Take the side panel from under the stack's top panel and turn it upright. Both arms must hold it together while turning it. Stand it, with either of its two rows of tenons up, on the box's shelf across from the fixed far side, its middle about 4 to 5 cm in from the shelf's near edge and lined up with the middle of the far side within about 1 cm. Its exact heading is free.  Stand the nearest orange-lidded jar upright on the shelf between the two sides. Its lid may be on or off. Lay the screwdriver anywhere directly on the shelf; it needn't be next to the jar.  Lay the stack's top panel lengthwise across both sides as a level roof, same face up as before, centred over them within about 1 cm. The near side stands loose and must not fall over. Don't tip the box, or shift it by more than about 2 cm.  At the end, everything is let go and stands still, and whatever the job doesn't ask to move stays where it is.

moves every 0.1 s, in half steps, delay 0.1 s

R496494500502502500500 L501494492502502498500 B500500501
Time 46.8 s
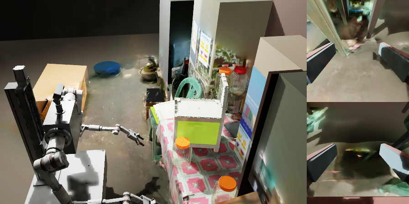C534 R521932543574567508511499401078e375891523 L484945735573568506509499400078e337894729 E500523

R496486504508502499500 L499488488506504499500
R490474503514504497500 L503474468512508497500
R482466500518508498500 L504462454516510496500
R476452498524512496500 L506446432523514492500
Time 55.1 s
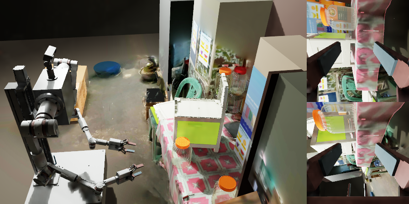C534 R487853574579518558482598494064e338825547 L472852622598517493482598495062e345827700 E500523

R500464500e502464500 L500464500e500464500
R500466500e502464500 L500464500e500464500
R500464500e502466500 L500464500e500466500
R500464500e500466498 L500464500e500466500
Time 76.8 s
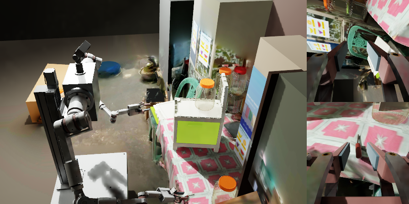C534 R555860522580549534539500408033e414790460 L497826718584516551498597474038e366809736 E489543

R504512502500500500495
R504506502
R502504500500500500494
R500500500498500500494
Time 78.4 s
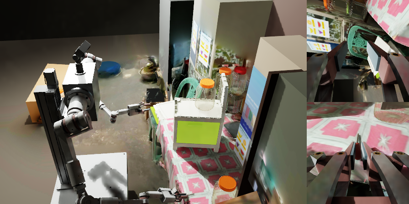C534 R556861524580549534539500408011e417790460 L497826718584516551498597474038e366809736 E489543

R500494498
R500488500
R500476502
R501462506
R502438516
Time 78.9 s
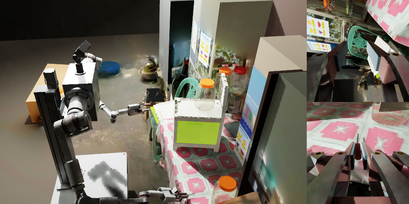C534 R557858523580550533539499408012e415791461 L497826718584516551498597474038e366809736 E489543

R501422526
R504402540502502496500
R503392548
R504386556502502498500
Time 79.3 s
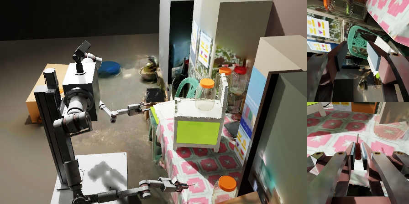C534 R557841530580549533539499408011e412795466 L497826718584516551498597474038e366809736 E489543

R504382558500502496500
R504380560500502496500
R504380562
R506380562502502496500e554520557
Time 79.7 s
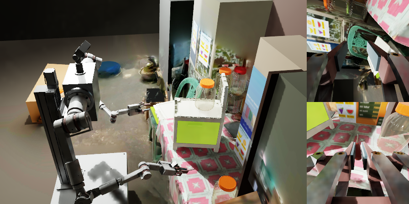C534 R556819542581549532537499407011e416800475 L497826718584516551498597474038e366809736 E489543

R506378562e562516560
R504380564502502496500
R506378562
R504376564502502496500
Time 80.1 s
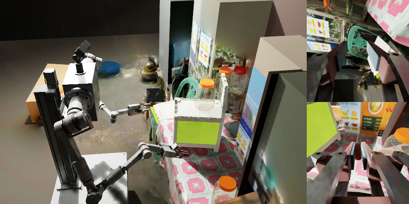C534 R557795554582548530535499406011e430802487 L497826718584516551498597474038e366809736 E489543

R506376562
R505382566
R505388566502502496500
R505410574
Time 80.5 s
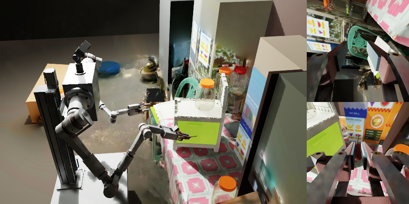C534 R558771566583547529533499406011e450798500 L497826718584516551498597474038e366809736 E489543

R506432580502502498500
R506464586500504500500e545480592
R507484592500506500500e529488592
R506502598500504500500
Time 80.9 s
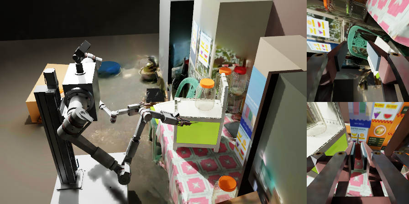C534 R560759582585545526529499404011e464793518 L497826718584516551498597474038e366809736 E489543

R508512600500504502500
R508516598500506502500
R506514600500506502500
R506514600500504502500
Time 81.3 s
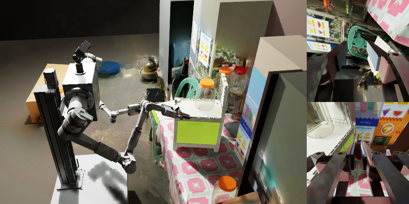C534 R562763602586547521524499403011e466791534 L497826718584516551498597474038e366809736 E489543

R506514600500504502500
R506516598500506502500
R506514598500506502500
R505516594498504502500
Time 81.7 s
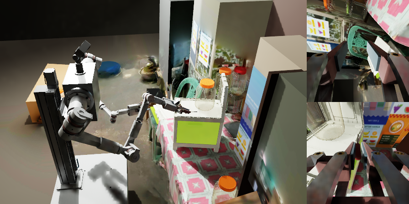C534 R564766621586548517520500402011e467787550 L497826718584516551498597474038e366809736 E489543

R505516592498504500500
R506522576500504500500
R504526562500504502500
R502532540e504486516
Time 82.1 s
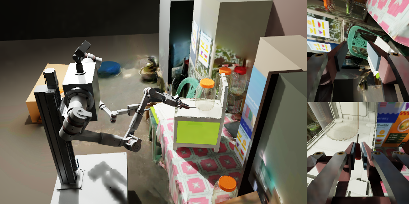C534 R566771639586549514516500401011e466782562 L497826718584516551498597474038e366809736 E489543

R499532526e506496499
R501532510
R500532502
R500524500
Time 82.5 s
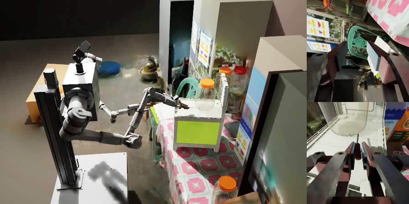C534 R565776645586549514516500401011e466781564 L497826718584516551498597474038e366809736 E489543

R500516500
R500510500e511496489
R500506500e515494488
R502504498
